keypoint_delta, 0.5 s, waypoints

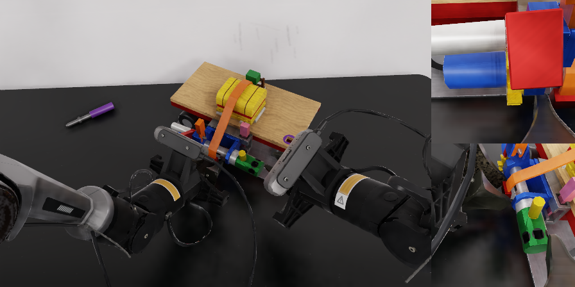R 78 442 311, -52 49 70, 61 -36 70, 16. L -28 525 373, 47 45 76, 85 2 -53, 33. Camera 567, -2 78 62, 100 3 0

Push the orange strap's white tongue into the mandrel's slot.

R500500500497501497502498504 L501501501495500505502501499
